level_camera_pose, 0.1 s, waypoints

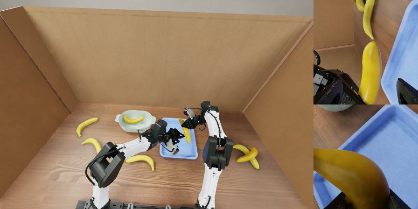R 202 736 509, -62 76 20, 62 33 71, 35. L 160 722 399, 90 41 16, -40 91 -12, 58. Camera 901, 1 72 69, 100 -2 0
R551684377438576520562533571035 L540680350590541516460591488058

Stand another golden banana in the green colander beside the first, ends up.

R550683377437575520562533571000 L540681349589542516460591487058
